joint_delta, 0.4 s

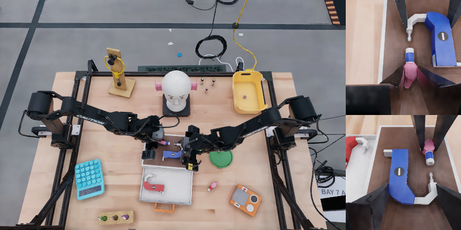R joints 9 102 46 10 9 10, -41 -33 59, 5 71 -71, 100 -7 -1, 64. L joints 0 101 53 -8 2 3, -7 46 62, -4 -57 -82, -100 7 0, 18. Camera -308 -17 1031, 40 2 -91, 1 -100 -1

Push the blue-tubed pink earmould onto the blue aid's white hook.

R500500500500500500459 L498511508506496497482
